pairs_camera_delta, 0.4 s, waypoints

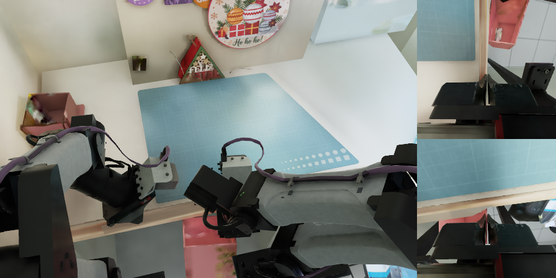R 51 185 765, -4 16 99, 100 -6 5, 3. L -139 156 718, 53 46 71, 25 71 -65, 1. Camera 706, 2 -53 -85

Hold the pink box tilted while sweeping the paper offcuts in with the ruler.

R: rotation rx=-0.1 ry=+0.1 rz=+0.0 grip=-3 | L: position x=-2 y=+0 z=+0 rotation rx=-0.2 ry=-0.2 rz=+0.1 grip=-1
